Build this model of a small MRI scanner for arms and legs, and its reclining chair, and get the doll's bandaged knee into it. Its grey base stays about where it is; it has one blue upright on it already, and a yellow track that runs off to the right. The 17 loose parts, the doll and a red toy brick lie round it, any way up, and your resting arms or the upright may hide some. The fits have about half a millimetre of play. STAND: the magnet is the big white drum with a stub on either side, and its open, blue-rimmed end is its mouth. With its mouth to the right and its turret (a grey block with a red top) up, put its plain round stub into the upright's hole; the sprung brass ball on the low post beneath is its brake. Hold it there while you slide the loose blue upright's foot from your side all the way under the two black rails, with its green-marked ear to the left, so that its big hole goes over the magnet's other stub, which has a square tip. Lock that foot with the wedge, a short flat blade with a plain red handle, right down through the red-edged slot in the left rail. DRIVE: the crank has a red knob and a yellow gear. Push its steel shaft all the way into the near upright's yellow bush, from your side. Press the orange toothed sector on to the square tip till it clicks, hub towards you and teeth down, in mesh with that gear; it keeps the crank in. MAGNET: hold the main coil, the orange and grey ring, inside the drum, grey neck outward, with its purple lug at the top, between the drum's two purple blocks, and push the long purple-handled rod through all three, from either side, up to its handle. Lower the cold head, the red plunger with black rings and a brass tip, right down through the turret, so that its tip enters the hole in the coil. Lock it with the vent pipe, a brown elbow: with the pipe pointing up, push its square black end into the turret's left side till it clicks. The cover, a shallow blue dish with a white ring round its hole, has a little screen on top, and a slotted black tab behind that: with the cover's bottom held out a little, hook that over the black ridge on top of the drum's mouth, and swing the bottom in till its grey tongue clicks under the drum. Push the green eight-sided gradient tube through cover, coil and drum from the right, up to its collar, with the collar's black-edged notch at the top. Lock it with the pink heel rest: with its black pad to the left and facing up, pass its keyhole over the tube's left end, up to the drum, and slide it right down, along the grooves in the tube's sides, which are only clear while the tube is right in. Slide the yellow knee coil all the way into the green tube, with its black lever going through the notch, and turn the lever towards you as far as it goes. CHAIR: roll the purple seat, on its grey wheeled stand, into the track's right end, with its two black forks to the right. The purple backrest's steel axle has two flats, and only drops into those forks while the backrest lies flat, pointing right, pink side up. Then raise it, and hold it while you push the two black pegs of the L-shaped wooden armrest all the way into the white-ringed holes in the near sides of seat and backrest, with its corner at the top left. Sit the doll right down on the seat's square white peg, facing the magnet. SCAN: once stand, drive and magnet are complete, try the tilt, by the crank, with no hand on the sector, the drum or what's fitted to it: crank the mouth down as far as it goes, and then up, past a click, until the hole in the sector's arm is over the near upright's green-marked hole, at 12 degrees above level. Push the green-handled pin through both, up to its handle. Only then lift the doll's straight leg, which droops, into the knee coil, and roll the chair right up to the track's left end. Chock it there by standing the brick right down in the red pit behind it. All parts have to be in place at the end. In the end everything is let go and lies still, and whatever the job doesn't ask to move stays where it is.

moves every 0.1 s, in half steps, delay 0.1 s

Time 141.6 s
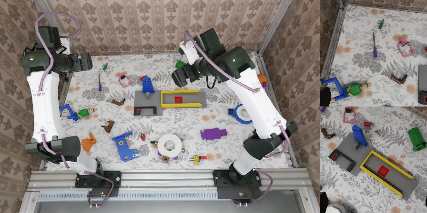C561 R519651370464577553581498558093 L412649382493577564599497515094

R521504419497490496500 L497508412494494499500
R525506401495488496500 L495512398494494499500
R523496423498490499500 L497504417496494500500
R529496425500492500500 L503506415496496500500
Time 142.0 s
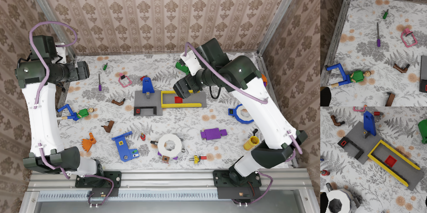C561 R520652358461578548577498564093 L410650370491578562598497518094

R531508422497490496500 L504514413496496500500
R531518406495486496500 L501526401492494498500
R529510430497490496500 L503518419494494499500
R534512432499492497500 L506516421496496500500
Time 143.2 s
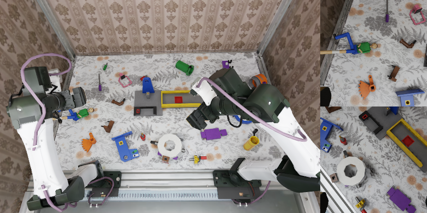C561 R528655332456580540565499576093 L410654344487580558597497526094

R523512475 L508518464497498501500
R522514477 L506518468
R522516477499500497500 L505520467
R524514478 L502520468
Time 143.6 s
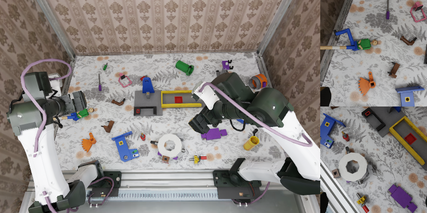C561 R529655329455581539564499577093 L411655341487580558596496527094

R521512483 L502518472
R519510489 L502514477
R515510492 L501514483
R514510493 L501514483
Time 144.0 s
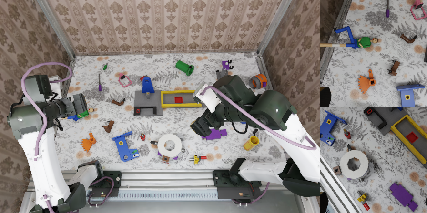C561 R530655328455581538563499578093 L411655340487580558596496527094

R514510493 L501514485
R516510494 L501514485
R513508495 L500510487
R510504498 L500504491
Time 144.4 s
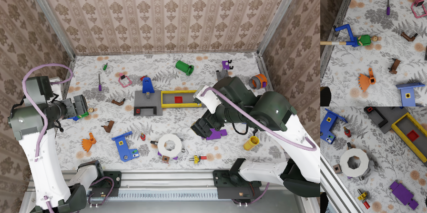C561 R530656327455581537563499578093 L412657338487581558596496527094

R506502501 L500502496
R503502504
R503502504
hold
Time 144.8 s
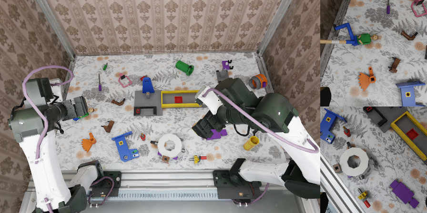C561 R531657326455581538564499577093 L412657338487581558596496527094

hold
hold
hold
R515500514500508500500 L515500505498508499500
R529500527500518500500 L532500511498518499500
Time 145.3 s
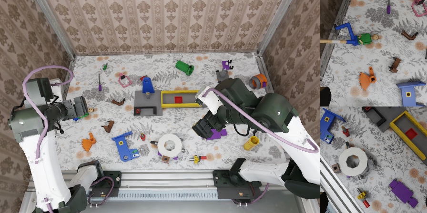C561 R532657327456581539564499576093 L412657338487581557596497527094

R554500541500530500500 L556498518498532499500
R565500544500536500500 L569496522500540500500
R547500527500524500500 L550494517501528498500
R550500521500524500500 L552492516501528498500
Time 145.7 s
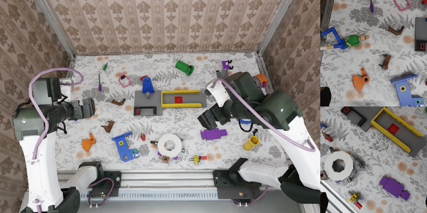C561 R540657334464581546578498563093 L421657339497581558600497509094

R558502523500528500500 L563492517501532498500
R551502522500524500500 L557490516503530499500
R556500518499526502500 L560488513504530497500
R561500516499528502500 L568484510505534498500
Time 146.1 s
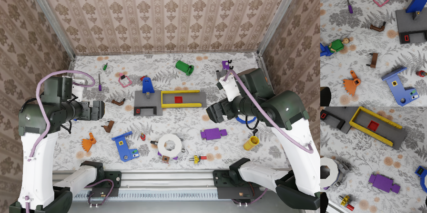C561 R550657338473581552588498548093 L429658339507582557600498491094

R549502512499522502500 L559484510505528498500
R550502506499522502500 L565482509506530496500
R557502505499526502500 L570480507506532496500
R545500504499522502500 L559478506507526494500
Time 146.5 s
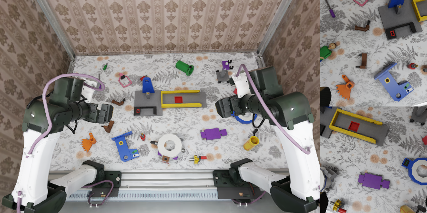C561 R560657341485581557595497530093 L439659338517583553596498473094

R547500500499522502500 L565476502507528494500
R555502497499526502500 L572476497507532494500
R547502498499524502500 L565476498508528493500
R548502492499524502500 L566478491508528493500
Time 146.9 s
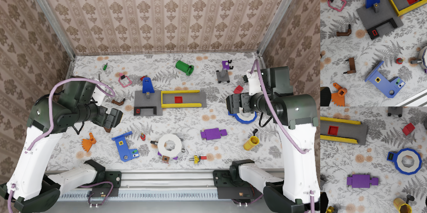C561 R571658342496581558599497510093 L449658335527583548589498454094

R549500490501524503500 L570476489508530493500
R546502491500522504500 L567476490506528492500
R538500489500518504500 L560476491507524490500
R527502491500512504500 L554476493507520490500
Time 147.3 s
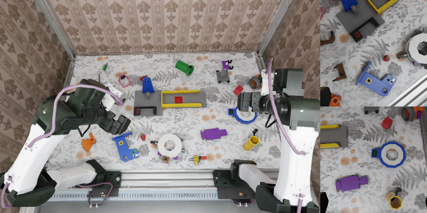C561 R582658340508581558600497491093 L457658331534584542579498439094

R527502491501514503500 L556476489507522490500
R520500490501510503500 L552478494507518490500
R510498494 L539476503507510490500
R507498494501502503500 L534474503507508490500
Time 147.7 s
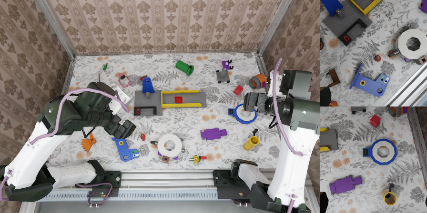C561 R587658338514581557598497480093 L463659328539584538571498430094

R504498497501502503500 L534476503505508489500
R506498496501502503500 L535476501505508489500
R507498494501504503500 L535476501505508489500
R509498495501504503500 L536476499505510489500
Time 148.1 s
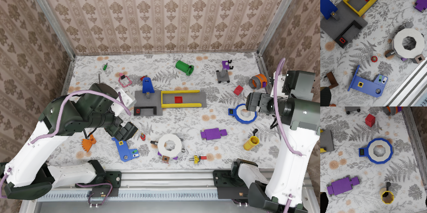C561 R589658338516581556597497476093 L465659326540584536568498427094

R507498494501504503500 L536476499505510489500
R504498495 L533474500505508489500
L529474505505504489500
R496498500 L525474508505502489500
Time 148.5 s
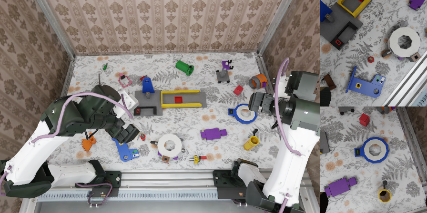C561 R591658337519582555596497472093 L467659325542584534566498425094

R493498501503494504500 L523476508505500489500
R493498501503494504500 L523476508505500489500
R495498502503494504500 L523476508505500489500
R495498502 L518480509504500491500
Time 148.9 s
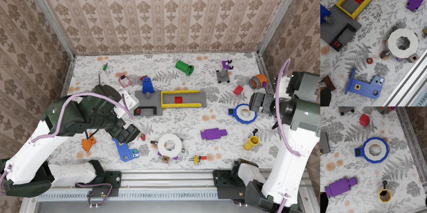C561 R591658337517581556596498473093 L468657325544583535565498424094

R496500503 L512488508503500495500
L505494503
hold
hold
